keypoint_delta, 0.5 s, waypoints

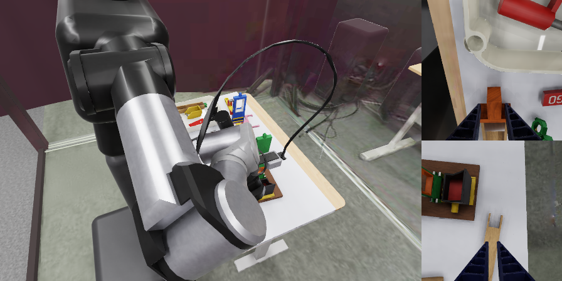R 132 649 397, 39 91 17, 39 0 -92, 12. L -175 796 740, 7 99 -16, 90 1 43, 30. Camera 821, 0 72 69, 100 0 0

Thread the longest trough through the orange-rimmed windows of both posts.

R500500500502500496498500504 L501506499506500502498500499
